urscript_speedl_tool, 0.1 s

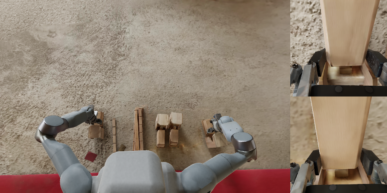R 568 1385 318, 1 100 -1, 99 -1 14, 59. L -410 1375 385, 0 100 0, 100 0 2, 64. Camera 1453, 0 90 43, 100 0 0

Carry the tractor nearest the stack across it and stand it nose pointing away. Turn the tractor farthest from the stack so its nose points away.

speedl(in_tool([0.000, 0.000, 0.000, 0.00, 0.00, 0.00]), a=5) # right
rq_move(209) # right
speedl(in_tool([0.000, 0.000, 0.000, 0.00, 0.00, 0.00]), a=5) # left
rq_move(198) # left
